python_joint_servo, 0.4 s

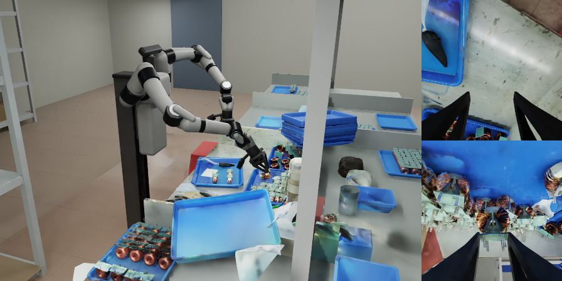R joints -48 19 -53 -68 -101 -33 -31, 616 -66 95, 60 9 -79, -14 99 0, 35. L joints -86 64 -101 -105 -24 -25 -50, 328 227 149, 0 0 -100, -46 89 0, 55. Camera 902 -1662 823, -31 89 -34, 94 33 0
right.servo_j([-0.841, 0.323, -0.932, -1.195, -1.770, -0.584, -0.549])
right.gripper.move(0.035)
left.servo_j([-1.501, 1.125, -1.766, -1.832, -0.426, -0.429, -0.876])
left.gripper.move(0.055)

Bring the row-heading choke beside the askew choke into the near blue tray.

right.servo_j([-0.830, 0.592, -1.108, -1.742, -1.560, -0.458, -0.857])
right.gripper.move(0.020)
